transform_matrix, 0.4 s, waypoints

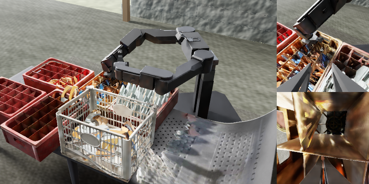R 541 -142 101, -29 -6 -96, 54 82 -21, 2. L 495 104 343, -4 -86 -50, -100 5 0, 40. Camera 540 1632 1198, -8 -82 -56, -99 10 0
right matrix: -0.794 0.536 -0.288 0.541 0.573 0.817 -0.059 -0.142 0.203 -0.212 -0.956 0.101; gripper: 0.002
left matrix: -0.025 -0.999 -0.038 0.495 -0.500 0.046 -0.865 0.104 0.866 -0.003 -0.500 0.343; gripper: 0.040

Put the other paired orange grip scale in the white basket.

right matrix: -0.784 0.576 -0.230 0.549 0.556 0.817 0.153 -0.139 0.276 -0.009 -0.961 0.217; gripper: 0.000
left matrix: -0.027 -0.999 -0.044 0.495 -0.497 0.052 -0.866 0.104 0.867 -0.001 -0.498 0.343
